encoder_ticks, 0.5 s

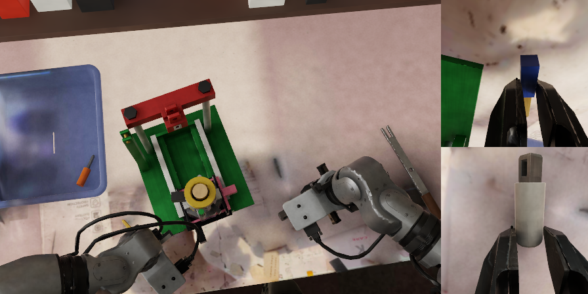R joints -50 -74 45 -22 6 17 71, 240 -148 34, 2 28 -96, 90 41 14, 22. L joints -105 77 -118 -51 13 31 -61, 195 153 13, 15 11 -98, -56 83 1, 12. Camera 107 22 899, 27 -3 -96, -9 -100 0
1483,1207,2558,1792,2114,2241,2854,22,852,2927,702,1464,2200,2397,1349,12

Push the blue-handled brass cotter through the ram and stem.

1465,1245,2414,1872,2336,2240,2841,0,808,2959,723,1447,2162,2359,1315,0
